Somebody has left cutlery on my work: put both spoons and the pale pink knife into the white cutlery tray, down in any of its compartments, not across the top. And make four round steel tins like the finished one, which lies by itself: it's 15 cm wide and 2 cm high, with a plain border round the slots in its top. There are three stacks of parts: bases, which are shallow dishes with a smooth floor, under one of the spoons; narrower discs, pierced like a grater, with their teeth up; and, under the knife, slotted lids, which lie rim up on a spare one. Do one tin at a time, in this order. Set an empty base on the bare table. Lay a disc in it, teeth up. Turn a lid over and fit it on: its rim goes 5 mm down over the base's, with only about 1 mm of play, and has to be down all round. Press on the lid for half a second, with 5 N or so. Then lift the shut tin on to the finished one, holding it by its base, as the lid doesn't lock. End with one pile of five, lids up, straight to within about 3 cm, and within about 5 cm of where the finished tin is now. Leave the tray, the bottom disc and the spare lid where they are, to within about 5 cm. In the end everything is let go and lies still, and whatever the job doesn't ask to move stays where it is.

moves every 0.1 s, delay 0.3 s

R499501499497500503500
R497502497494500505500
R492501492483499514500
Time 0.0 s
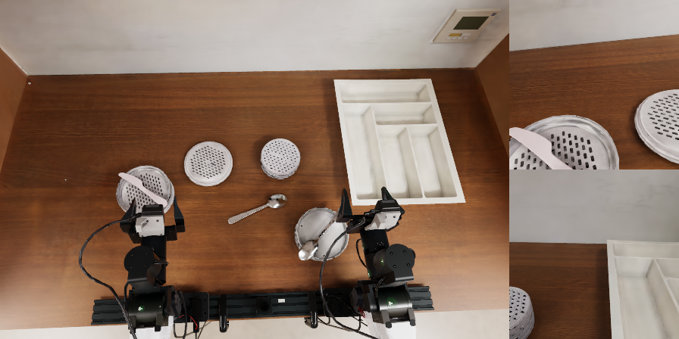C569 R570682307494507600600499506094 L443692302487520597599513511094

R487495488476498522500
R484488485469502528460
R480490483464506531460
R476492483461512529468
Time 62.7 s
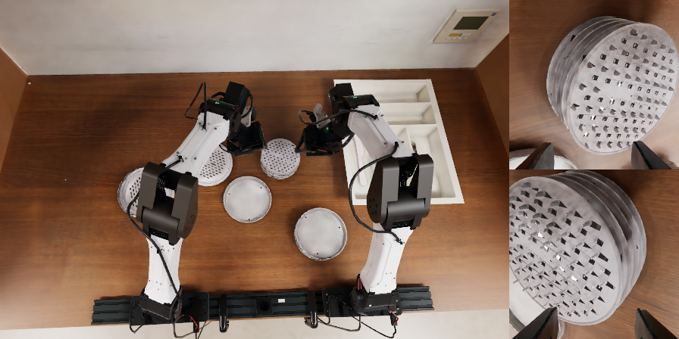C569 R540715344449586494586551501041 L509711345549587502587451506041

R500493502 L502501499
R501495501
R501498501
hold
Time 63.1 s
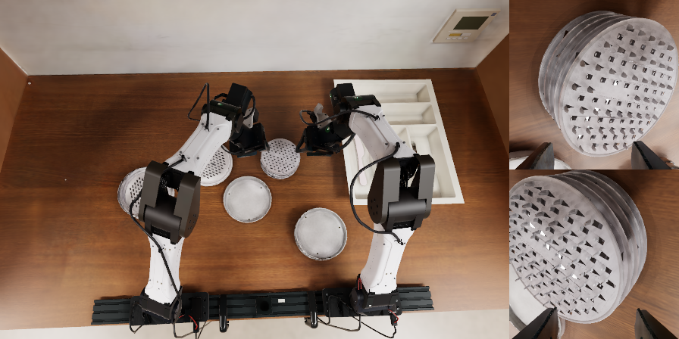C569 R540713344448586495586552502041 L511712345551586501586449506041

hold
hold
R499503501 L500504500
R498506501 L500507500
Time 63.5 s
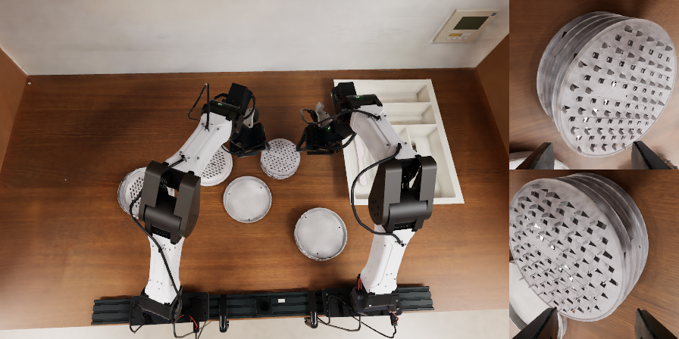C569 R540713345448586495586552502041 L511712345551586501586449506041

R497511502 L501512500
R495515500 L502515498
R495518499497500499500 L502516498
R495518497496500499500 L501512497
R496520497495500499500 L500509498
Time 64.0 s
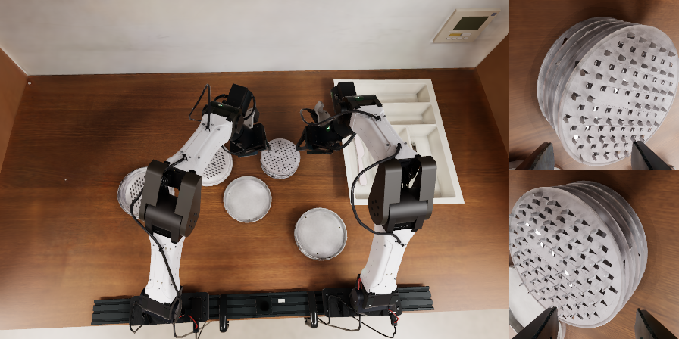C569 R540713346448585498585552504041 L512715345551586501586449505041

R496522497495500499500 L501508499
R495525496494500499500 L501509499
R495526495494501499500 L501509498
R494526494493501499500 L500508497
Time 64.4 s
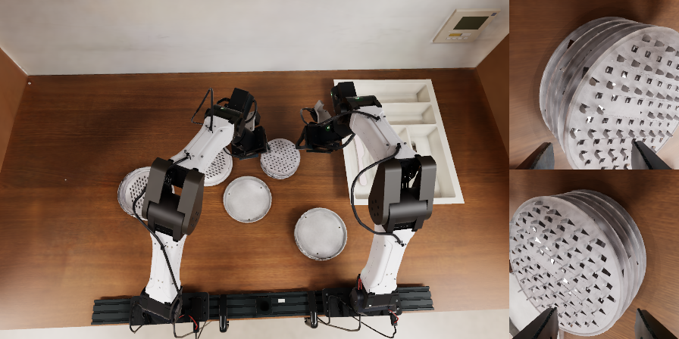C569 R539714347448585500585552505041 L513718345551586501586449505041

R494524493493500499500 L501507498
R494522493493500499500 L500505498
R494521494494500499500 L500504498
R494520494494500499500 L499503498
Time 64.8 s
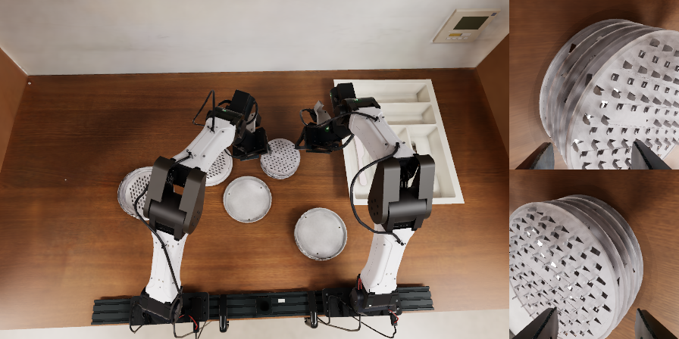C569 R539716348448585500585552505041 L513720345551586501586449505041

R494520493494500499500 L499502499
R494520493493500499500 L499502499
R494519493493500499500 L499502499
R495515494495500499500 L499501499
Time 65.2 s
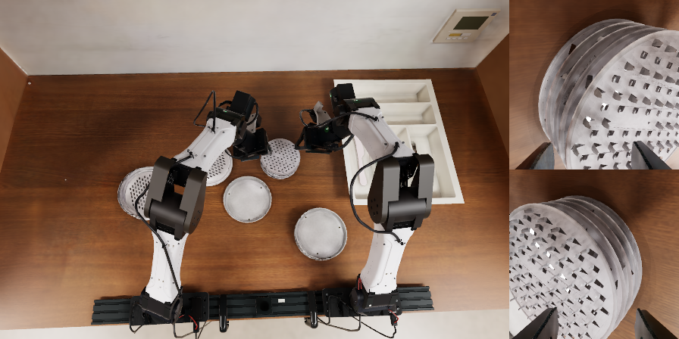C569 R539716348448585500585552505041 L513720345551586501586449506041

R497507497
R499502499
hold
hold
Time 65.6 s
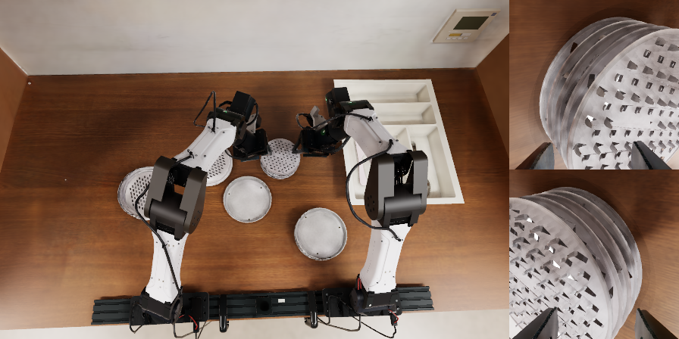C569 R538720346448585496585552503041 L513721345551586500586449506041

R499501500 L501500500
R498501500 L502500500
R495501500 L505499500
R493500500 L507498501
R495500500 L505498502
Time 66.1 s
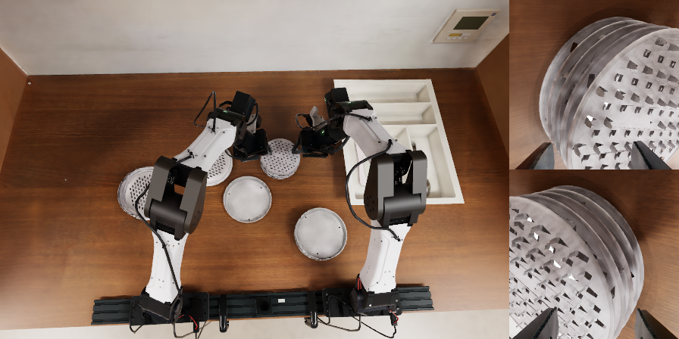C569 R537721346448585496586552502041 L514721345551586500586449506041

R495500501 L506496504
R495500501 L507493506
R496499501 L507493506
R496499501 L506493506
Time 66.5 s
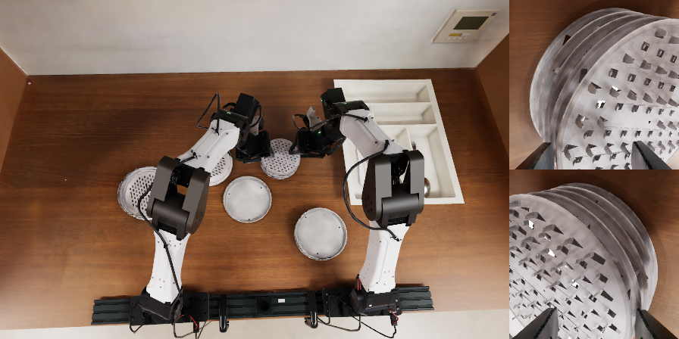C569 R535721346448585495585552502041 L515722344550586499586450506041

R496499501 L506493506
R496498501 L506493506
R496498501 L506493505
R496498501 L506493505
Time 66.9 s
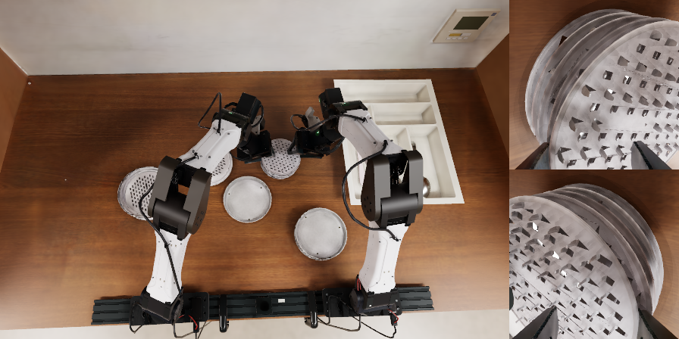C569 R535721346449586495586551501041 L516722344550587499587450507041

R496498501 L506493505
R496498501 L505493504
R496498501 L505494502
R496497500 L504495501
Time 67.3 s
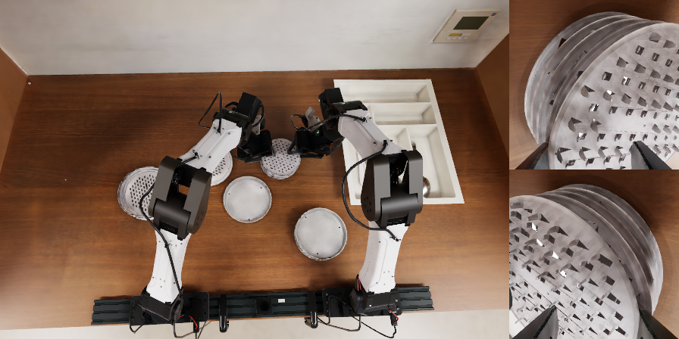C569 R535721346449586495586551501041 L516721345549587500587451507041

R496497500 L504496500
R496497500 L504496500
R496497500 L504497500
R496497500 L504497500
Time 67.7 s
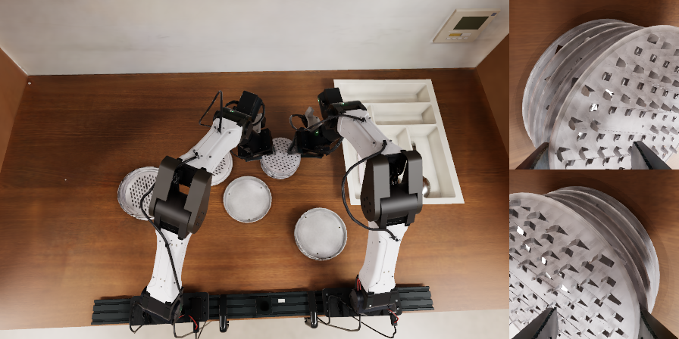C569 R535721346450587496587550501041 L516721345549587501587451506041

R496497500 L503498499
R496497500 L503498499
R496497500 L503498499
R497497500 L503498499
R497497500 L503498499
R497497500 L503498499
R497497500 L503498499
R497497500 L503498499
R497496500 L502497499
R497495500 L502496499
R497490500 L503491499
R497485500 L503485499
R497478501 L503479500
R497472503 L503475501
R494469500 L500472498502501498500
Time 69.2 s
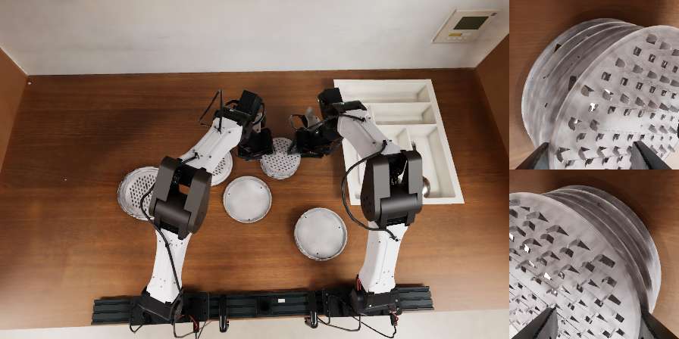C569 R535721346450586495586550501041 L516720345549587500587451507041

R491467498503500501500 L497470495503501498500
R484467489504500502500 L489469487503500497500
R478467483505500502500 L483466481505500497500
R473473474503500502500 L478471474504501497500
